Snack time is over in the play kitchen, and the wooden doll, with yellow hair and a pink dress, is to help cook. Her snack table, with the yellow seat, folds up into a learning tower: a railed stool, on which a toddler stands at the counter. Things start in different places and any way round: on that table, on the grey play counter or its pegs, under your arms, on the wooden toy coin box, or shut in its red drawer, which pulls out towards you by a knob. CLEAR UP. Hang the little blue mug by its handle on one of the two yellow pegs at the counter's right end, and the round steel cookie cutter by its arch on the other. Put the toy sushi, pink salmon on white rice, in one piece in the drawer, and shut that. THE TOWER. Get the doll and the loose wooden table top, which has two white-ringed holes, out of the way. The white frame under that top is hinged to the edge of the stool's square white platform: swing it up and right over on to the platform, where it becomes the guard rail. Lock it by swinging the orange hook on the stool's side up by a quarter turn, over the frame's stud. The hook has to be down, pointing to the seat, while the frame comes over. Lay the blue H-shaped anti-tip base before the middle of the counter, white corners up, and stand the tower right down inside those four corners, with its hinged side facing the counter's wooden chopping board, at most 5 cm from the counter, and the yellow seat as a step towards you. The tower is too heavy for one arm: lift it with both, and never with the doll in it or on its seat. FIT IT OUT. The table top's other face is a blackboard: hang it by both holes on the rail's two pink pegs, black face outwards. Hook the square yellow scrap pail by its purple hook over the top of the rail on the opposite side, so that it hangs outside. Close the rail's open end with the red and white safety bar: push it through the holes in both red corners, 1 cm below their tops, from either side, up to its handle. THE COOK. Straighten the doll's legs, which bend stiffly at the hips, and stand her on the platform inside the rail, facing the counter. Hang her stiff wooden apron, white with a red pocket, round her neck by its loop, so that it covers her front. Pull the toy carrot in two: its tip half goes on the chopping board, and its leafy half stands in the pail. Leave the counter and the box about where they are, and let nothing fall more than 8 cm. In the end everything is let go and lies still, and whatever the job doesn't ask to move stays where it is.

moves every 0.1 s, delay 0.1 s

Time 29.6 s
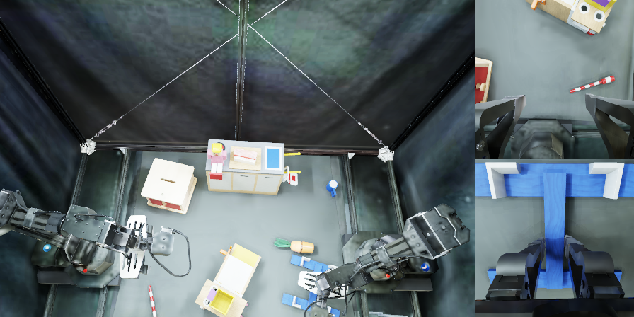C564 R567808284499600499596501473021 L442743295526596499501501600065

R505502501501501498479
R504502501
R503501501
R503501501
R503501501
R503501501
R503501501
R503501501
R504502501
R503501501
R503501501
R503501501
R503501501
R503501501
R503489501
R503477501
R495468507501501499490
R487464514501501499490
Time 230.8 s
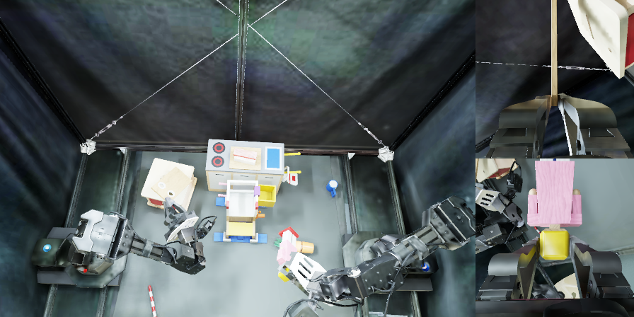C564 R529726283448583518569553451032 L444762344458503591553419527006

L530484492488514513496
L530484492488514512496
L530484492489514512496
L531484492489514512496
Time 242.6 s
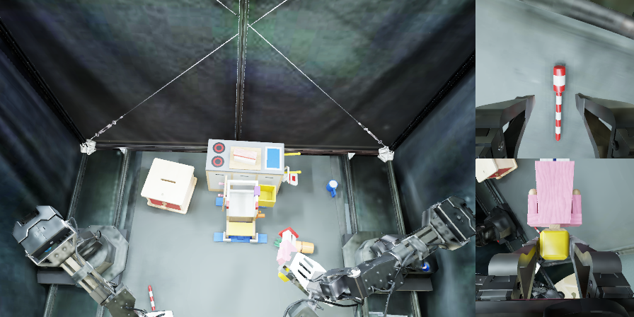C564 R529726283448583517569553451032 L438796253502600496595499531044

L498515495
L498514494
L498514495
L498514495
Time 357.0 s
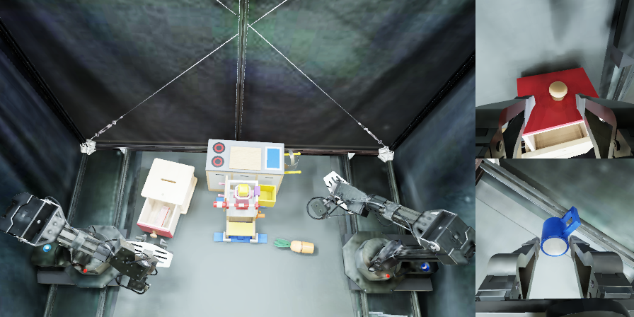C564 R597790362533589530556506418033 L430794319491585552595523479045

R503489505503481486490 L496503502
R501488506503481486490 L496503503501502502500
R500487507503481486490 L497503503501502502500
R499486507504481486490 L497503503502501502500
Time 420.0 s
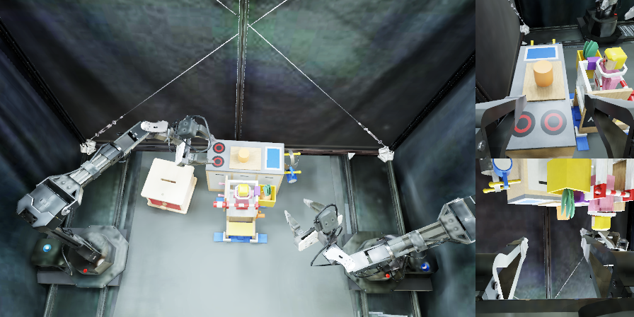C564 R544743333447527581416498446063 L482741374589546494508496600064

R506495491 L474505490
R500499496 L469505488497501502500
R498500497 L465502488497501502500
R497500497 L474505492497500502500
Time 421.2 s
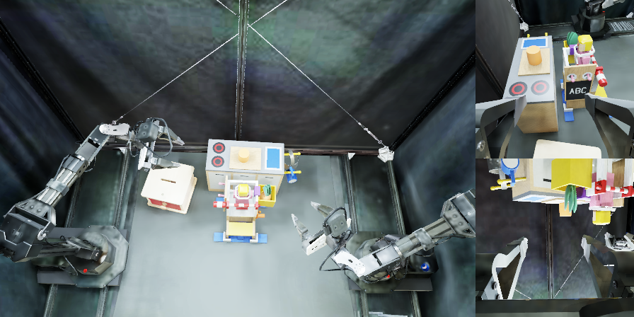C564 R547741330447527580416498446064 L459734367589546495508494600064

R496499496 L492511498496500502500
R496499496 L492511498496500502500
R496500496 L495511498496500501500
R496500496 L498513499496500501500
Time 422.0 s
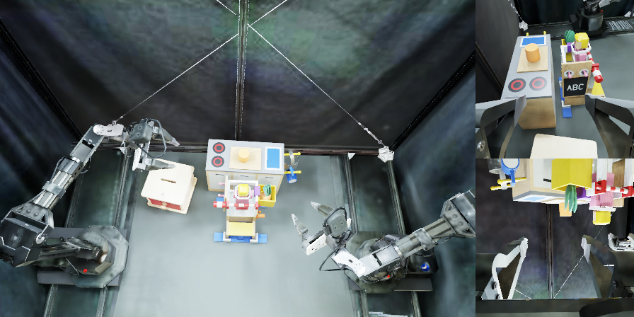C564 R547741330447527580416498446064 L455733366588547495508494599064

R497500496 L501512501496500501500
R497500496 L502512501496500501500
R496500496 L502512500496500501500
R496500496 L501511500496500501500
R496500497 L501512500496500501500
R496500496 L501512500496501501500
R497500497 L501513500495500501500
R496500497 L501513500496500501500
R496499497 L501513501496500502500
R496500497 L501513500496500502500
R497500497 L501512500496500501500
R496499496 L502512500496500501500
R496499497 L502512500495500501500
R496500497 L501513500495501501500
R497500497 L502512500495500501500
R497500497 L501512500496500502500
R497500497 L501513501496500502500
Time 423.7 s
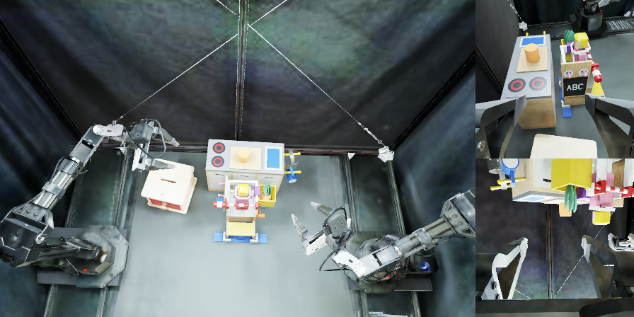C564 R547741330447527580416498446064 L455733366588546495509494599064

done
